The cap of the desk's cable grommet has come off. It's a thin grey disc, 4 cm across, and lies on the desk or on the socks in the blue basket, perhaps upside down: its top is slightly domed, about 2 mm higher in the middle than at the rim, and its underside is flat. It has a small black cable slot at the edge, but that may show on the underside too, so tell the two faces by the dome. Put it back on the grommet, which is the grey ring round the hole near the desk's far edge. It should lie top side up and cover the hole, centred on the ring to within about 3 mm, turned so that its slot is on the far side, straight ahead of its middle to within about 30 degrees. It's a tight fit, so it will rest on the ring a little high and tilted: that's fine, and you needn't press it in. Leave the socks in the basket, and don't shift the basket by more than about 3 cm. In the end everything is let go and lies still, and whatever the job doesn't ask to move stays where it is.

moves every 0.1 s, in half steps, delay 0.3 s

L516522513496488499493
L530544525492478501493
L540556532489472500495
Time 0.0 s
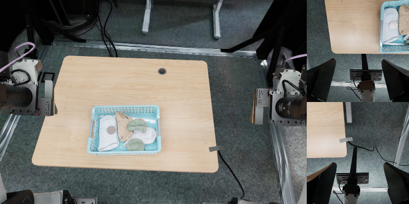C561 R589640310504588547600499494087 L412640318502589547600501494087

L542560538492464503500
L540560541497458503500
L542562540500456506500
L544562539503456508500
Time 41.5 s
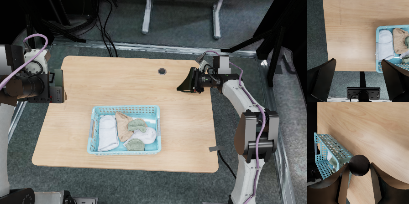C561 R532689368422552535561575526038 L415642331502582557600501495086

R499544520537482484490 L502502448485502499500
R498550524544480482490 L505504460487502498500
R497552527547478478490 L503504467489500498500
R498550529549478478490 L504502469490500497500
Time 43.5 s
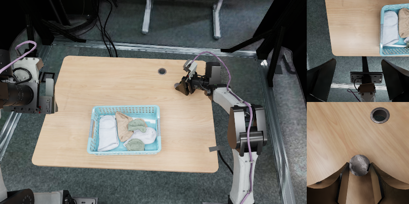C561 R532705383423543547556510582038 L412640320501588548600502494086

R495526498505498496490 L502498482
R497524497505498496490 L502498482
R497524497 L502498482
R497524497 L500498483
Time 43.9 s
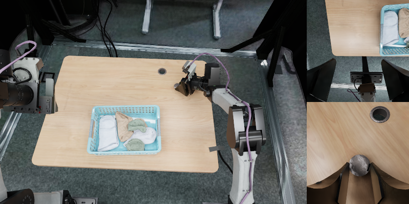C561 R532707384423542548555506584038 L412640320501588548600502494086

R497524497 L500498483
R497524497 L501498485
R496524495 L500498487
R496524495 L500496487
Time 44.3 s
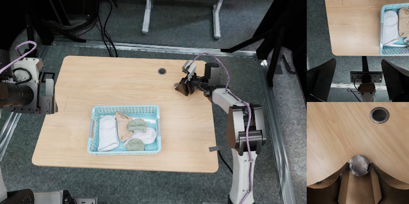C561 R532707384423542548554505584038 L412640320502588547600501494086

R496522495 L500498489
R497520497 L500498489
R499518496 L500498489
R499518496 L500498489
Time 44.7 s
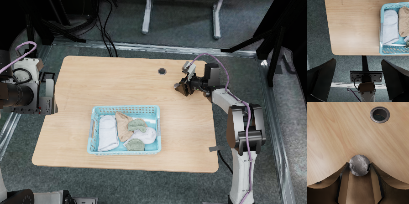C561 R532707384423542548554504584038 L412640319502588547600501494086

R499516496 L500496489
R499518496 L500498489
R499518496 L500496489
R499516496 L500496489
R497514497 L500498489
R497512497 L500498489
R497510497 L500498489
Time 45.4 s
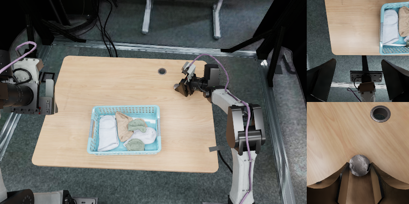C561 R532708384423542548554504584038 L412640319502588547600501494086

R499508498 L500498489
R501508497 L500498489
R501508497 L501498491
R499506498 L500498494
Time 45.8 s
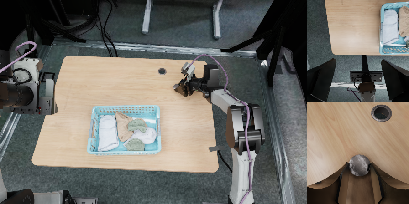C561 R532709384423542548554503584038 L412640319502588547600501494086

hold
hold
hold
hold
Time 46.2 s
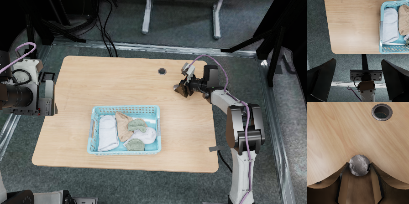C561 R532709384423543548554503584038 L412640318502589547600501494086

R500508500
R500512500
R502510499500502500533
R501508497498502501533
R501508497498502501523
R502508495
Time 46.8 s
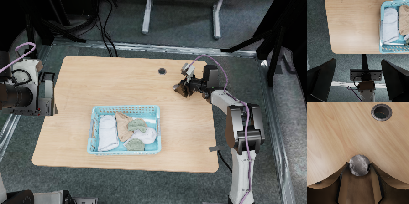C561 R532710384423542548554502584042 L412640318502589546600501494086

R502508495
R502508495494502500500
R502508495494502500500
R500484500492512496500
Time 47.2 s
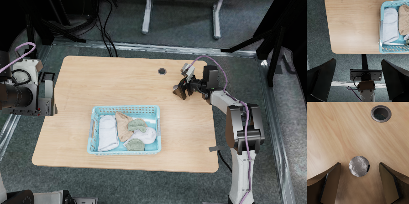C561 R531710384423541549554501584070 L412640318502589546600501494086

R496460506490524491500
R495456510491538488500
R495452510491548486500
R502448510494552489500
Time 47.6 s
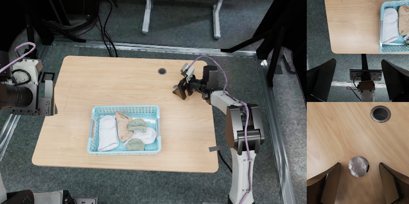C561 R531710385424542550555500584070 L412640318502589546600501495086

R508446516499556492500
R516440520504560494500
R519436523509562497500
R518432521515562499500
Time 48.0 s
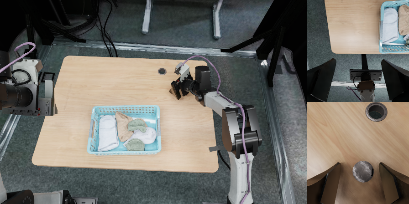C561 R528710385437550560569499573070 L412640318502589546600501495086

R520428520518562502500
R521424518521562505500
R523422517522562509500
R524420514526562512500
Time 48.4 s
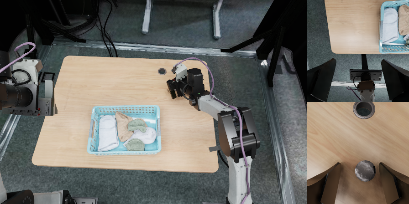C561 R528710385456553573584496554070 L412640318502589546600501495086

R526418512528562513500
R526424507531560514500
R527428505534560517500
R525438506530550517500
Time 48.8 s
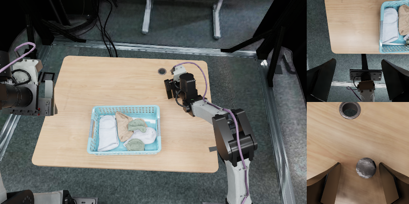C561 R528709385474550582594493534070 L412640318502589546600501495086

R524446508526538514500
R523454511522530513500
R519460512519524512500
R513466512517518511500
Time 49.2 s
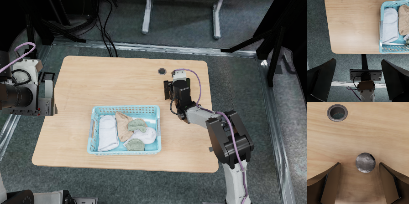C561 R530709383495542591599494509070 L412640318502589546600501495086

R510476509516516509500
R507486506514514510500
R508492504512514509500
R506494504509512507500
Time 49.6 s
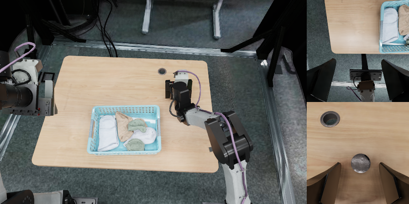C561 R532708383501537593600496500070 L412640318502589546600501495086

R507490506507510506500
R507484506507508506500
R507484506507508506500
R507484506507506506500
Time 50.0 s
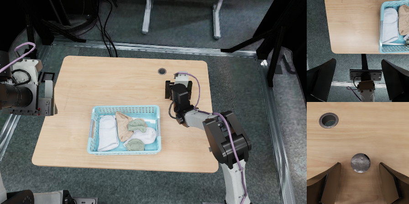C561 R532709383504535594600497497070 L412640318502589546600501495086

R507484506507506506500
R507484506506506504500
R507484506506506504500
R507484506506506504500
R507484506506506504500
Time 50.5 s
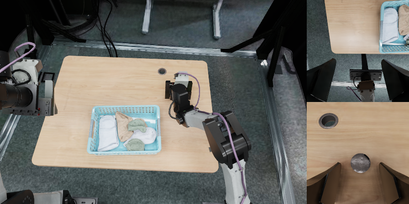C561 R532709383504534594600497497070 L412640318502589546600501495086

R507484506506506504500
R507484506506506504500
R507486506506506504500
R504488505504506505500
R503490503
R501492504
R501492502
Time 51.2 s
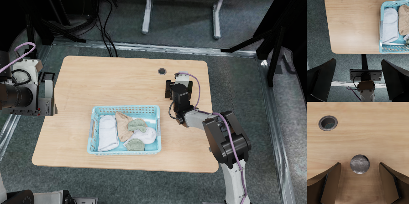C561 R532708383505533594600498495070 L412640318502589546600501495086

R501492502
R501492502
R501492502
R501492502
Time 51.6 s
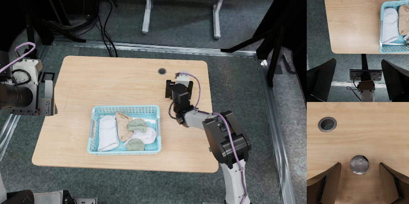C561 R532708383506533594600499494070 L412640318502589546600501495086

R501492502
R501492502
R501494502
R501494502
R499502504
R499508504
R499512504
R501520504
R501526504
R501532504
R501528504
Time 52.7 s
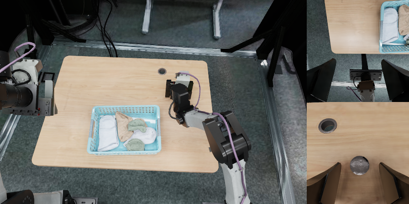C561 R532707383506532595600500494070 L412640318502589546600501495086

R501518504
R501514504
R503514503
R503514503
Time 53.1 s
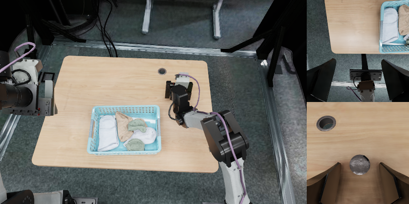C561 R532710384506531595600500494070 L412640318502589546600501495086

R501514502
R501514502
R501514502
R501514502
R501514502
R501514502
R503514501
R501514502
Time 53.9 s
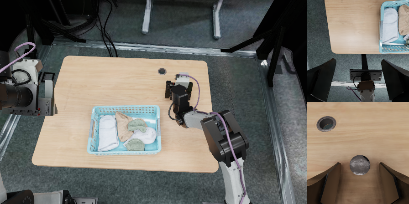C561 R532710384506531595600500493070 L412640318502589546600501495086

R500514500
R500514500
R500514500
R499514498
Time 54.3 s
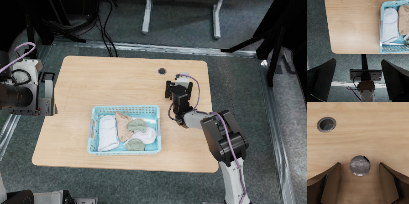C561 R532710384506530595600501493070 L412640318502589546600501495086

R499514498
R499514498
R500514500
R499514498
R499514498
R499514496495498498500
R499514496
R499514498495498498500
R499514498
R499514496495498498460
R499514496495498498460
R499514496495498498474
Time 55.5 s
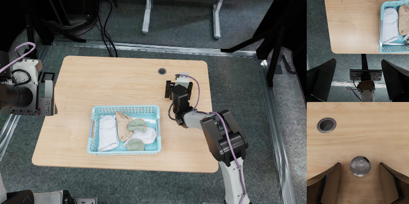C561 R532710384506530595600501493070 L412640318502589546600501495086

R499514496495498498491
R499514496495498498492
R499514496495498498492
R499514496495498498490
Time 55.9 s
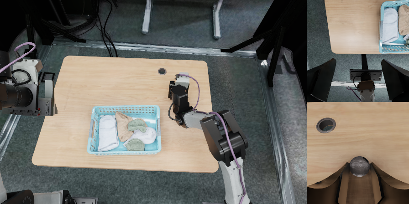C561 R532710384507530595600500493038 L412640318502589546600501495086

R499514496495498498490
R499514496495498498490
R499514496495498498490
R501514496495498498490
R501514496495498498490
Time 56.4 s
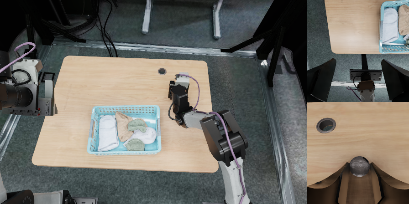C561 R532710384507530595600501493038 L412640318502589546600501495086

R501514496495498498490
R500514494495498498490
R500514494495498498490
R500514494495498498490
R500514494495498498490
R500514494495498498490
R501512496495498498490
R501512496
R501512496
R501512496
R501512496
R501512496
R502512495
R502512495
R502512495
R500512494
R500512494
R500512494
R502512495
R499466503496496499490
R493420511496492499490
R480384522494480500490
R471352532496466501490
R477358532506472504490
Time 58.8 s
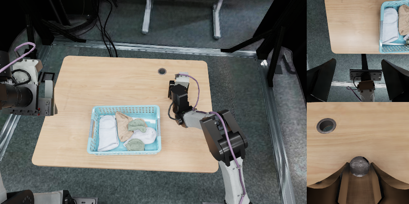C561 R532710385506531595600500493038 L412640318502589546600501495086

R473356542514466508490
R467360548519460510490
R468368546523466511490
R467380550526462512490
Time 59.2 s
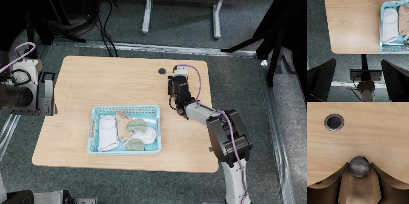C561 R530707386496544590600497506038 L412640318502589546600501495086

R464404547523456511490
R460416553524448513490
R462436554526444512490
R465458543523442511490
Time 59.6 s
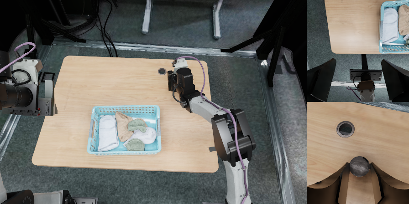C561 R527701390480545587597500523038 L412640318502589546600501495086

R464466535525442510490
R468460529528450511490
R471448525529462511490
R477438525531472510490
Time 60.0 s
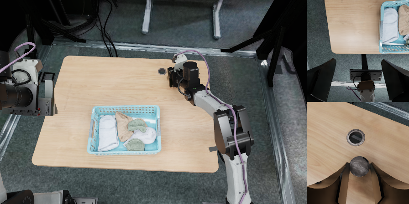C561 R524702396460543581590503543038 L412640318502589546600501495086

R479428531533478509490
R482428532533482509490
R487434535531484510490
R491440533531486510490
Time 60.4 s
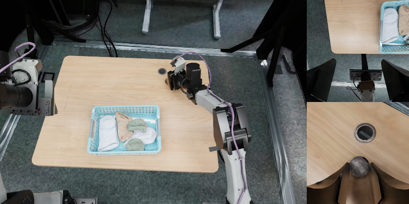C561 R521709395443543570580507560038 L412640318502589546600501495086

R495444532531488508490
R496444529528492507490
R495444527525494506490
R497442527524496506490
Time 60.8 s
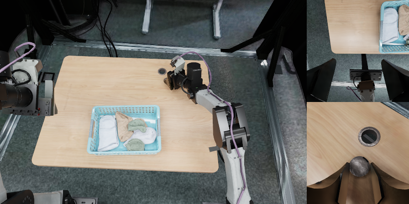C561 R520709396437540567575507566038 L412640318502589546600501495086

R497442527523498504490
R499442526523498504490
R497442527523498504490
R497442527523500504490
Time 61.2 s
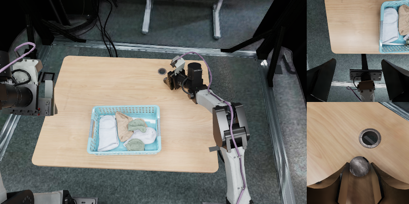C561 R520709396435538566573507568038 L412640318502589546600501495086

R499442526523500504490
R499442526523500504490
R499444526523500504490
R499442526523500504490
R499442526523500504490
R499442526523500504490
R499442526523500504490
R499444526523500504490
R499444526523500504490
R498446524521500505490
R498446524521500505490
R497448522520500503490
R499448522518500504490
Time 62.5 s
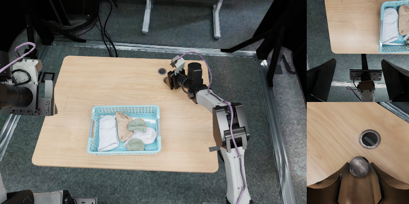C561 R519709397435537566573506568038 L412640318502589546600501495086

R499448522518500504490
R499448522518500504490
R499448522518500504490
R499448522518500504490
R499450522518500504490
R498456518517500505490
R498466511511498502490
R496474506507498502490
R498476505507498502490
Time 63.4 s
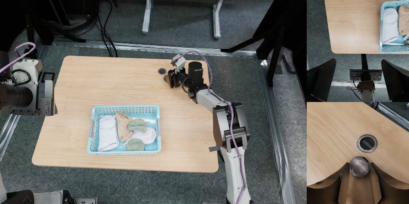C561 R520706399435534568573504568038 L412640318502589546600501495086

R497480503
R499480503
R499482503
R499482503
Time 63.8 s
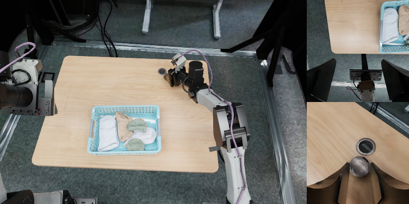C561 R519705399434532568573503569038 L412640318502589546600501495086

R499484503
R490486521504502501490
R482488538
R484494533
R483522523493504498490
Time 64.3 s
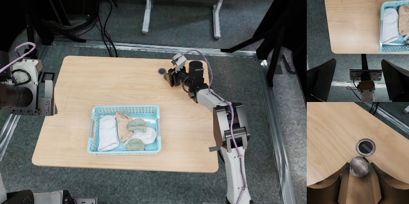C561 R519704400434531569573502569038 L412640318502589546600501495086

R487544516486506497490
R483546519486506497490
R484544508487506498490
R484542502487506498490
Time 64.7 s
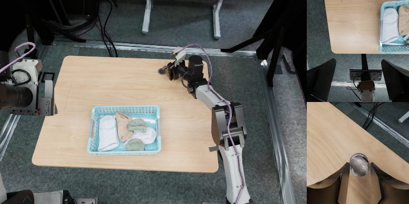C561 R518698406434525571573498569038 L412640318502589546600501495086

R485540501489506498490
R484538504489506498490
R486538503489506498490
R485540501489506498490
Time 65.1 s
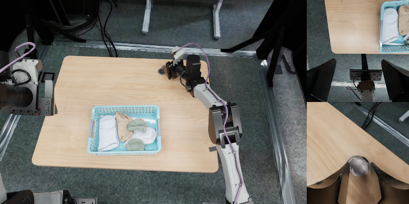C561 R517702410434526571573498568038 L412640318502589546600501495086

R485542501489506500490
R489536498489506500490
R490532495489506500490
R491526493489506500490
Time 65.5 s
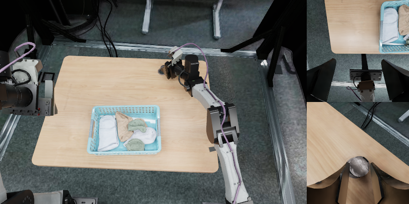C561 R516704412435526571573498568038 L412640318502589546600501495086

R492522495489506500490
R492522495489506500490
R489522493489504500490
R489522493489504500490
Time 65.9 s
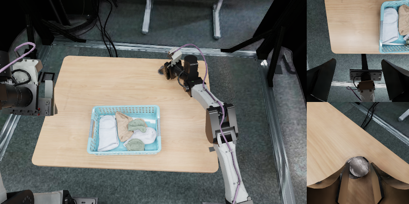C561 R516705412435527571574498568038 L412640318502589546600501495086

R491524493489504500490
R490526491489504500490
R490528491489504500490
R490528491489504500490
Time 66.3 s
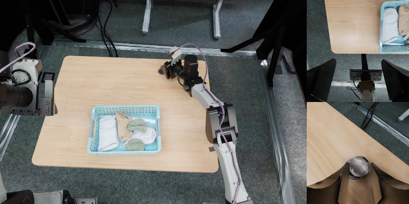C561 R516705412435526571574498568038 L412640318502589546600501495086

R490528491489504500490
R490528491489504500490
R490528491489504500490
R491526493489504500490
R495522493491504499490
R501514497496504499490
R504504501
R504502501
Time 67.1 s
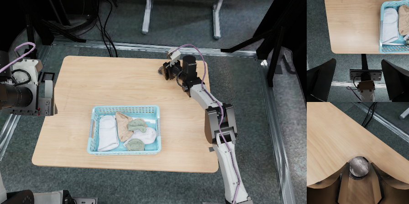C561 R514707411436529571574500567038 L412640318502589546600501495086

hold
hold
hold
R499500498498500501490
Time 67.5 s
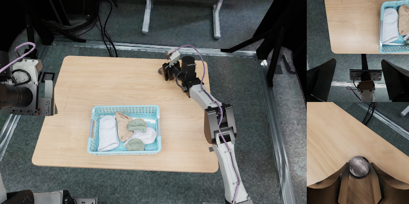C561 R514708411436530571575501566038 L412640318502589546600501495086

R496500495498498501490
R496500495
R496500495
R497500497
R497500497
R497500497
R497500497
R497500497
R497500497
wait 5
R500498500500500500519
R502498499500500500519
R502498499500500500514
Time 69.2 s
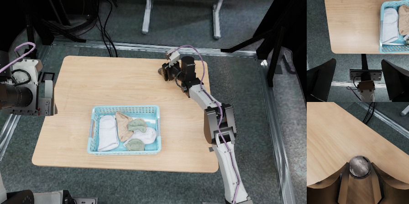C561 R514708411436530571575502566038 L412640318502589546600501495086

hold
hold
hold
R503450497500500500531
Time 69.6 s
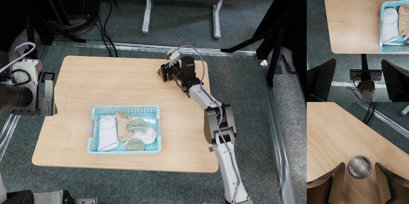C561 R514708411436530571575502566056 L412640318502589546600501495086

R507402495500500500531
R523364477503500501519
R523362481507500502500
R532338471512498504500
R527368486514498503500
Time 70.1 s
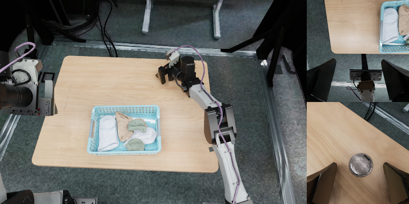C561 R514709409437534570575504566086 L412640318502589546600501495086

R524410489510498503500
R515440501509498501500
R508460497506498500500
R506460498507498502500
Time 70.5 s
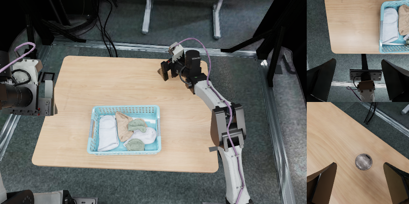C561 R516693405437533570575503566086 L412640318502589546600501495086

R506458498507498502500
R507452502509498501500
R505448502510498503500
R505448502510496503500
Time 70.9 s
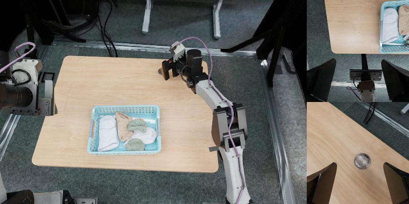C561 R517693405437533570575504566086 L412640318502589546600501495086

R505448502511498502500
R505448502511498500500
R505448502511498500500
R506442504511498502500
R506444504511498502500
R506442504511498502500
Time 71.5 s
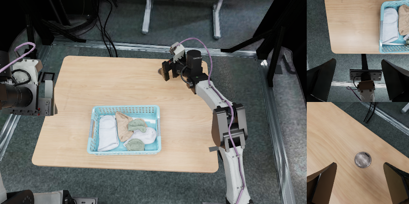C561 R517694404437534570575504566086 L412640318502589546600501495086

R506444504511498502500
R506444504511498502500
R506444504511498502500
R506444504511498502500
R506442504511498502500
R506444504511498502500
R506450504509498501500
R503460503509498501500
R503468503507498502500
R503470503507498502500
